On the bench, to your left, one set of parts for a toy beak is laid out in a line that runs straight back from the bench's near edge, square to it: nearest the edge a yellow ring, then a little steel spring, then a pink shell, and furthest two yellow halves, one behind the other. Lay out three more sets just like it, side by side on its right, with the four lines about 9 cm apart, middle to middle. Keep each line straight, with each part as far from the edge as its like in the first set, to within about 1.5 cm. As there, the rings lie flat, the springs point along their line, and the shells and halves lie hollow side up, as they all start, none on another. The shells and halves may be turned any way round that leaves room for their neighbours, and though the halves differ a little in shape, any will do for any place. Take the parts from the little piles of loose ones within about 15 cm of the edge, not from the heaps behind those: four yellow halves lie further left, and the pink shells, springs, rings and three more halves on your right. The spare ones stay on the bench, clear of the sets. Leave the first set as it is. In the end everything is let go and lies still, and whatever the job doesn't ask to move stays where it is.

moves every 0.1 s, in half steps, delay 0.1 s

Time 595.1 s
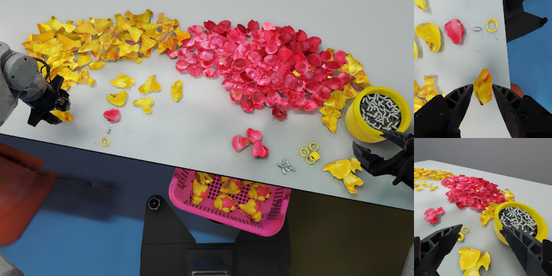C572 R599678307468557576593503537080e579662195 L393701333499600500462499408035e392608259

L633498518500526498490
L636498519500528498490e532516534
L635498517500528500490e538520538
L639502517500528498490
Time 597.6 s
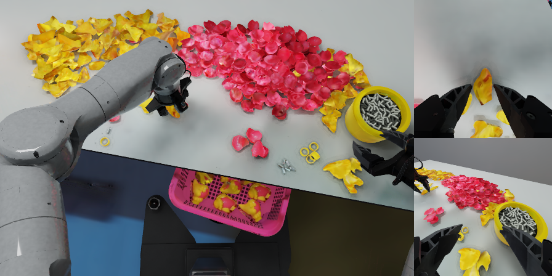C572 R599678307468557576593503537080e580661195 L470713343500600500423500436043e427618282

R491530483481466489490 L500468500
R493538480475456484495 L488446499
R491538481473452482500e603424517 L478434495
R493534482477450477500e604414523 L449436487
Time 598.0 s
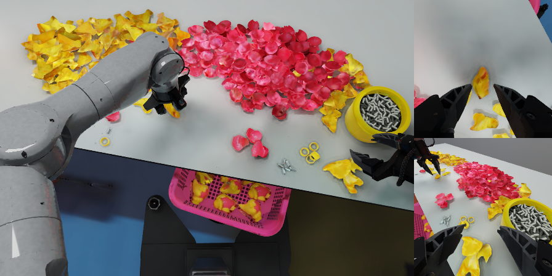C572 R596684304456568558581503558070e592654198 L468706342500600499423499436043e423615281

R497538478476450473500 L426446479
R495536478478450473500 L400460468
R495530484480450473500 L389466463
R493528484484450471500e559412548 L381472459
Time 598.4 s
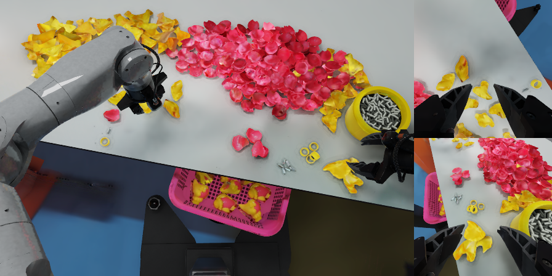C572 R595690300453582533559501581070e606641204 L455698338500600500423500436043e410610276

R495528486488450471500e553406549 L381474457
R499536478488450467500 L381476457
R495534480492452468500 L379476460
R491530485496454472500 L379476460
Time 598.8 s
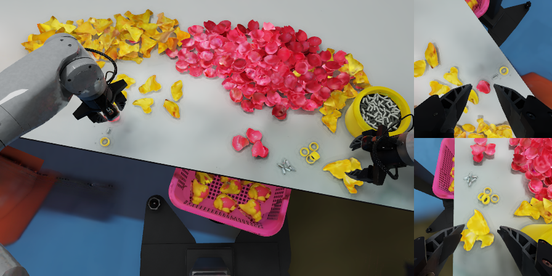C572 R594697297466594508523500597070e616625214 L427692328500600500423500436043e393605260

R489530485498458474500e510470527 L379474460
R491518491499476486500e509470517 L383476461
R498504496500492496500 L385478461
L402480466
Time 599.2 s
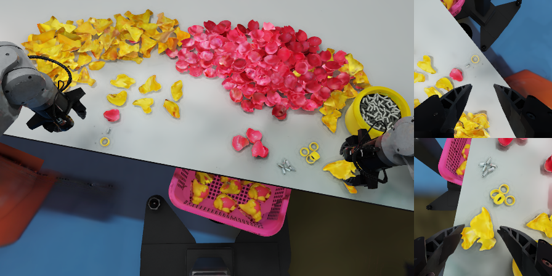C572 R592702294479598500501500600070e618621219 L403688320500600500422500437043e384603246

L412482474
Re504482506 L435484482
Re506480506 L447486485
R504498500 L472490494
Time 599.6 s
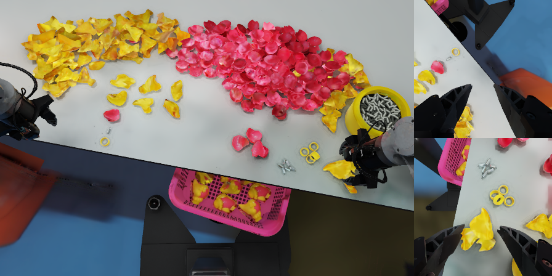C572 R592702294478598500501500600070e618619219 L389686315500600499423500437043e380602238

L488494501
L498496502
L498496502
L498496502
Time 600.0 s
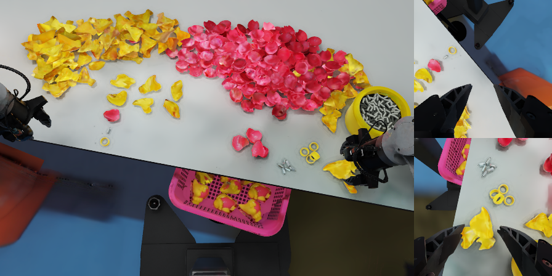C572 R592702294479598500501500600070e618618219 L386685314500600499423500436043e380602237

L498496502
L498496502
hold
hold
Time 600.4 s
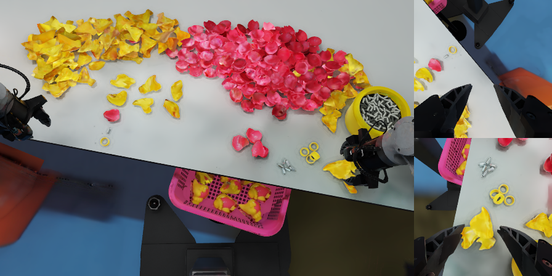C572 R592702294479598500501500600070e618618219 L386684314500600500423500436043e380602237

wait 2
R496510498499496490500
R490522497501492480500
R480532495500486474500
R482536495500482470500
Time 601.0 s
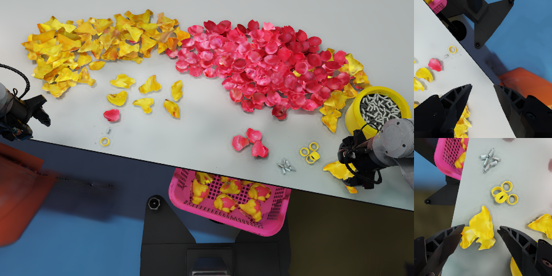C572 R592705294490599500497499600070e617620220 L385684314500600500423500436043e380602237

R482534497501488484500
R486532499e495510510
R498526500e499500508
R502520498
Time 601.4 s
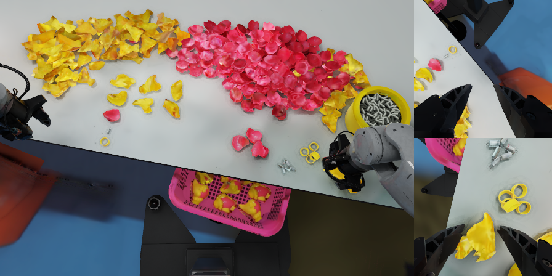C572 R590712293500600500490499599070e616625222 L385684314500600500423500436043e380602237

R502508500500502500460
R500504500500502500460
R500502500500502500460
R500502500500500500460
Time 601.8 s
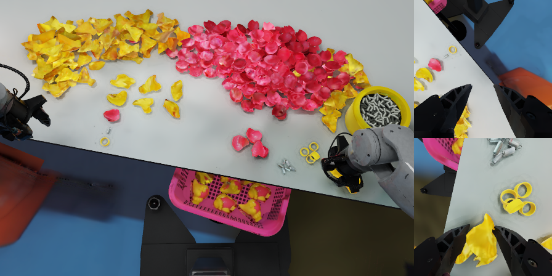C572 R590713293500600500490500600050e616625223 L385684314500600500423500436043e380602237

R500500500500500500460
R500500500500500500460
R500490500
R500478500
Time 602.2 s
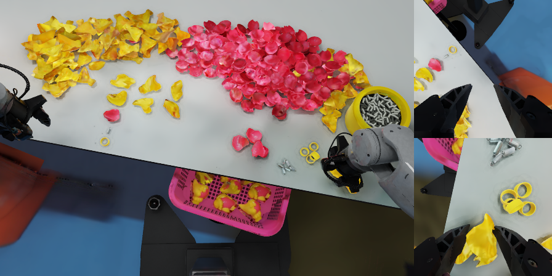C572 R590713293500600500490500600050e616625223 L385684314500600500423500436043e380602237

R502460500
R502450502
R502448504
R502452502
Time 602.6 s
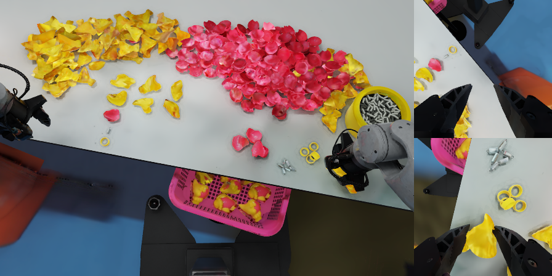C572 R590706293499600500490500600050e617621223 L385684314500600500423500436043e380602237

R502470502e506472504
R502488502e504484506
hold
hold
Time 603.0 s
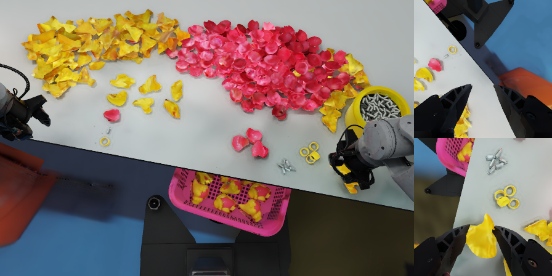C572 R590701293500600500490500600050e618618223 L385684314500600500423500436043e380602237

hold
R481498511
R463500522
R438500534502500504490
R427498543502500506490
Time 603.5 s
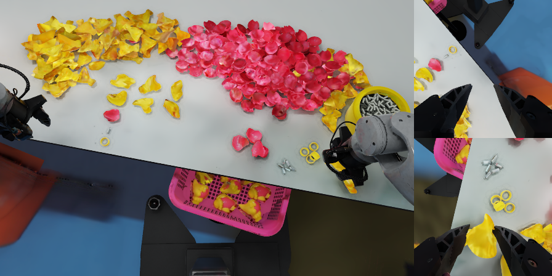C572 R586701296500600500491500600050e616623226 L385684314500600500423500436043e380602237

R409498554503498508490
R400498562503496508490e461538575
R390498567505496510490e455528583
R390494573506496508490
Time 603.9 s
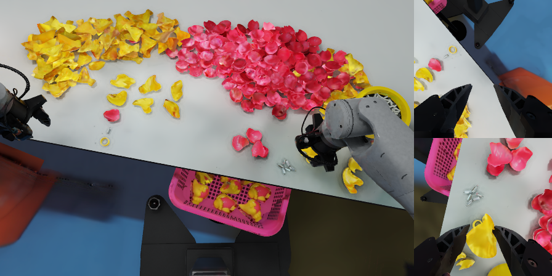C572 R568702306495600501490498599050e608633238 L385684314500600500423500436043e380602237

R386496571505496508490
R384496568505496508490
R384496568505498510490e435504578
R384498566503496510490e433494578
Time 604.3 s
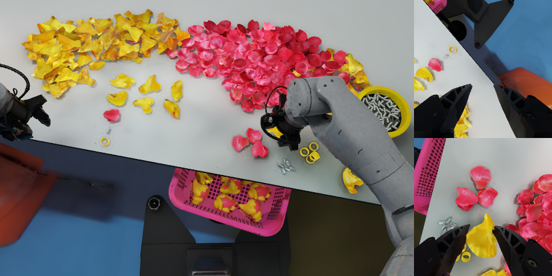C572 R545701320490599505488494599050e596639253 L385684314500600500423500436043e380602237

R392496571504496506490
R388496569505496508490
R386498567505498508490
R388498567503498508490e408480562
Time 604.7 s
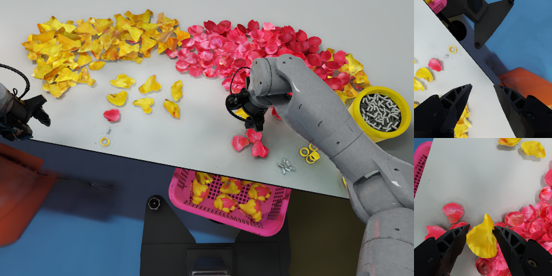C572 R526701332485599507487491599050e582639266 L385684314500600500423500436043e380602237

R390498563503496508490e404470558
R398498567504496504490
R407512554502498504490
R419522545
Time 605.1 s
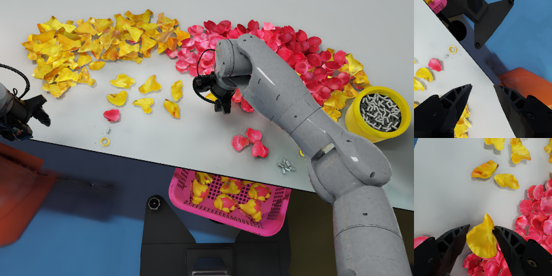C572 R501702347479597509485487598050e560635277 L385684314500600500423500436043e380602237

R450538527500500502490
R471546514
R492544503
R496534496
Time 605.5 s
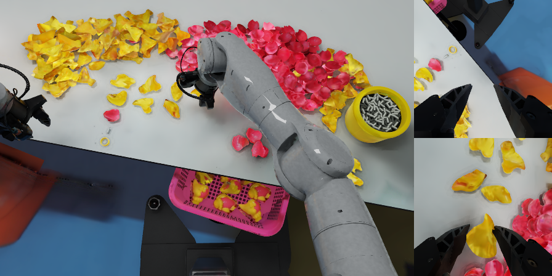C572 R492709353478597510485486598050e545632279 L385684314500600500423500436043e380602237

R498518496498500500514
R498508496498500500508
R498502498500500502506
hold
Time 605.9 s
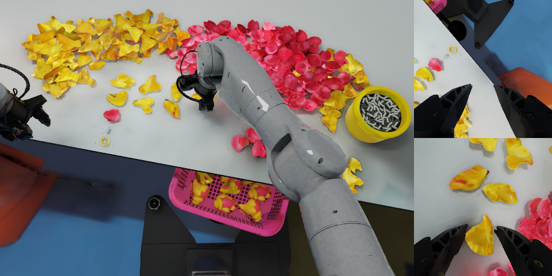C572 R492712352478597510485487598058e543633279 L385684314500600500423500436043e380602237

hold
hold
hold
R502484498
R504466498
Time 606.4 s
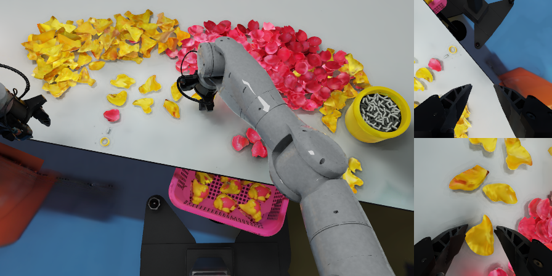C572 R492712352477597510486487598058e544633279 L385684314500600500423500436043e380602237

R519450491500496498495
R535440486500492498495
R570454471500484496500
R596470458500480496500
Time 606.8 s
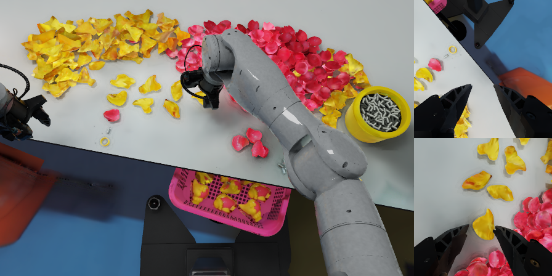C572 R497702349478597508481488598053e554633278 L385684314500600500423500436043e380602237

R615492445500476494500
R620502438499472492500
R622506436497470490500e614482459
R622506436497470490500e607470455
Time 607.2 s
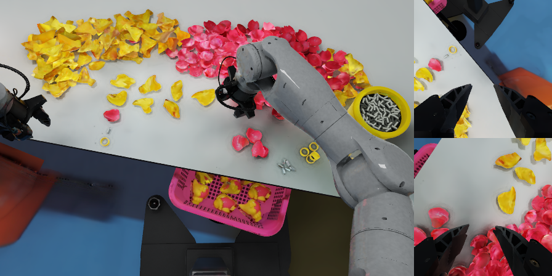C572 R516700340480598504466489593053e574634273 L385684314500600500423500436043e380602237

R627502442501468490500
R624502440501466490500
R624506434499466490500
R622506432499468490500
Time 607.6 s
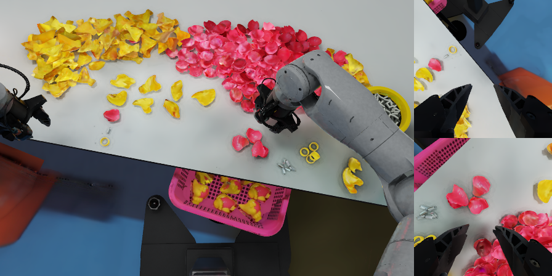C572 R543700326486599500442492581053e596628262 L385684314500600500423500436043e380602237

R622504434501468490500e574454429
R622504436501468490500e568450428
R626502436501468490500
R624502438501470492500
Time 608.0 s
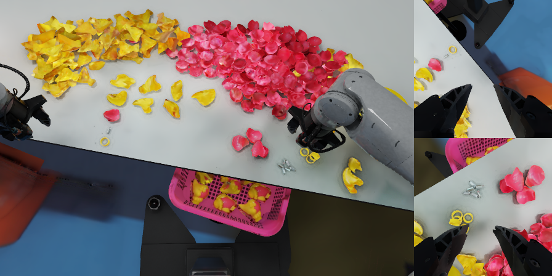C572 R564701315492600498425495566053e608621249 L385684314500600500423500436043e380602237

R620506434501474492500
R616504436501476492500
R598504442500482494500
R587504448500486496500
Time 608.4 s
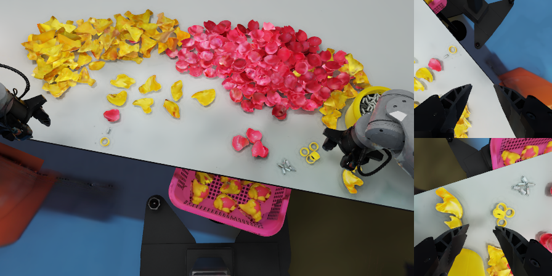C572 R591701302498600500412498548053e618611232 L385684314500600500423500436043e380602237

R566504460500490496500
R552502467500494496500
R525502482
R509502489
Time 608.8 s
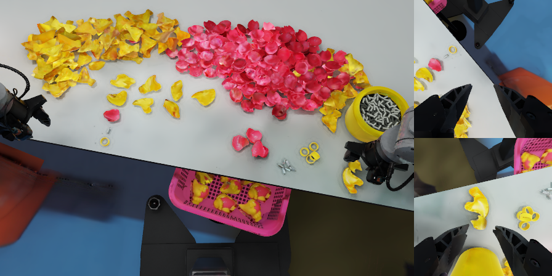C572 R603702296500600501409500542053e620606225 L385684314500600500423500436043e380602237

R500502496
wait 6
R500510504500486500500
R503520510500472500500
R501534510498460500500
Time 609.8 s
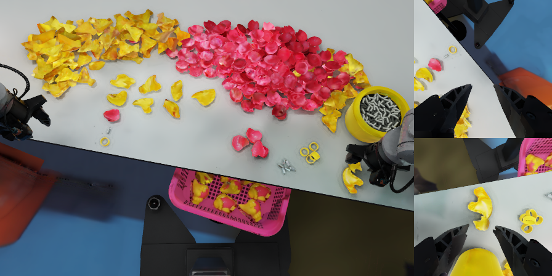C572 R604703296500600501406500535053e620606225 L385684314500600500423500436043e380602237

R501540510498452500500
R498538504498472502500
R500534500
R500526500
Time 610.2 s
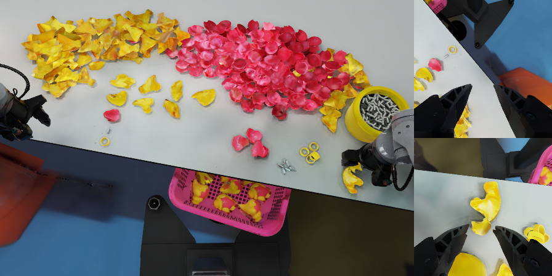C572 R604710297500600500401500511053e619609228 L385684314500600500423500436043e380602237

R500520500
R500510502500500500460
R500504500500500500460
R500502502502500500462
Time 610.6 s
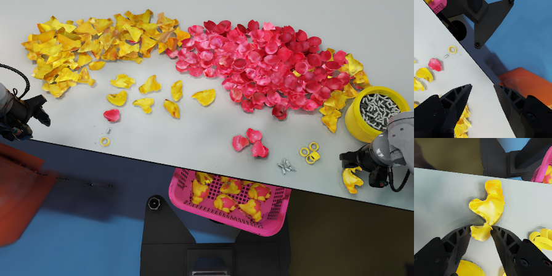C572 R604713297500600500401500511038e619611229 L385684314500600500423500436043e380602237

R500502502500500500465
R500500500500502500465
R500500500500502500465
R500490500
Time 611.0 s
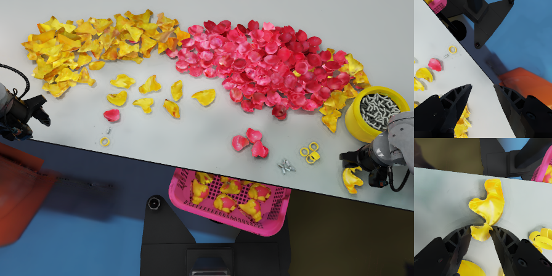C572 R604713297500600500401500512037e619611229 L385684314500600500423500436043e380602237

R500478500
R500460502
R500446506
R503446508
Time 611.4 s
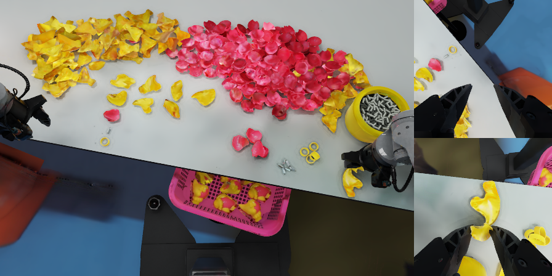C572 R604710296499600499401500512037e619609227 L385684314500600500423500436043e380602237

R503450508
R500470506
R500486506
R500496502
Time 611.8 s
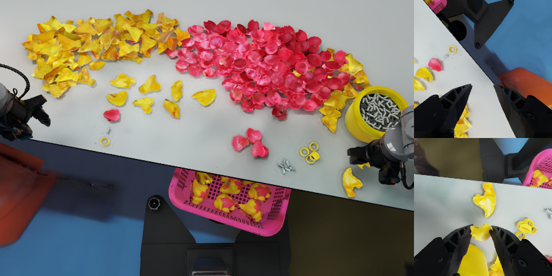C572 R604701297500600500401500512037e620606225 L385684314500600500423500436043e380602237

R502496502
hold
hold
hold
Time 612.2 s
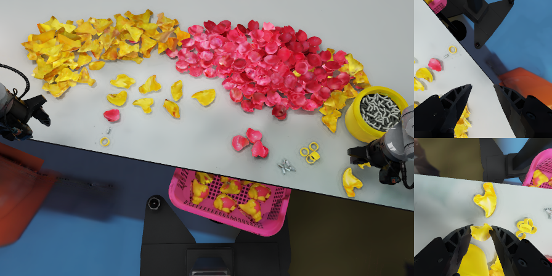C572 R604701297500600500401500512036e620606225 L385684314500600500423500436043e380602237

hold
hold
R479500509
R457500517502498500490
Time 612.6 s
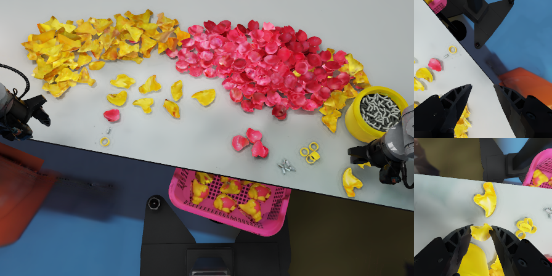C572 R604701297500600500401500512036e620606225 L385684314500600500423500436043e380602237

R430500529506496500490
R418500531506498500490
R398500539508496501490
R387500543510496501490
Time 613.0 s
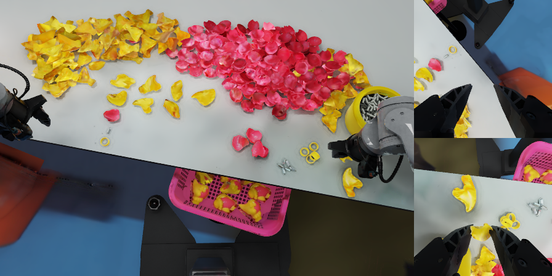C572 R590701303500600503401500511036e618609232 L385684314500600500423500436043e380602237

R375500546510494501490
R371500548510494501490
R369500548512494501490
R369500548512494501490
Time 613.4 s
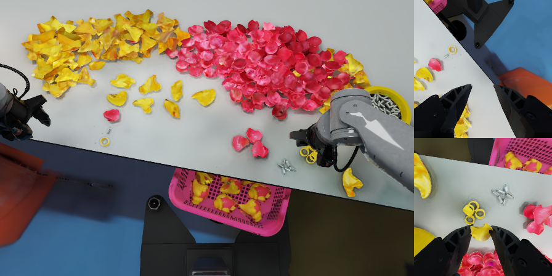C572 R566701312500599511400499509036e612617244 L385684314500600500423500436043e380602237

R369500546512494501490
R371498548512494499490
R373500548512494499490e424546567
R371500548512496501490e416542563
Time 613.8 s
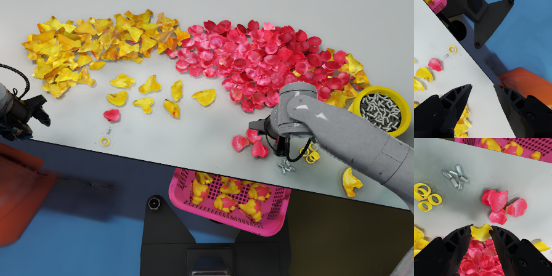C572 R540701322499598519400498505036e600625259 L385684314500600500423500436043e380602237

R371502546512496503490
R371500546512496501490
R375500546510496499490
R377500546508496501490
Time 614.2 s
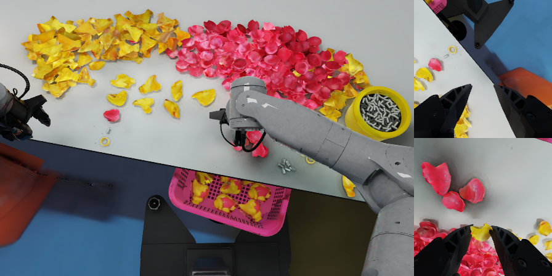C572 R514701332498596528400497502036e582631270 L385684314500600500423500436043e380602237

R394514541508498501490
R406526534506498500490
R441544520
R467552510
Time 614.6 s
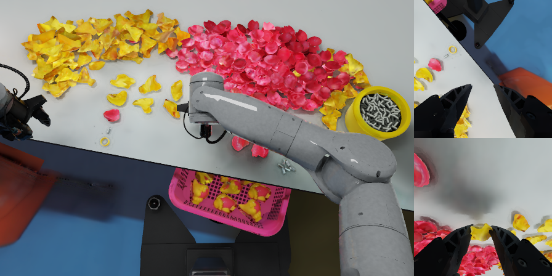C572 R494705339496595532400496500036e564634277 L385684314500600500423500436043e380602237

R492548503
R498536498
R502518500502502500514
R500508500502502500508
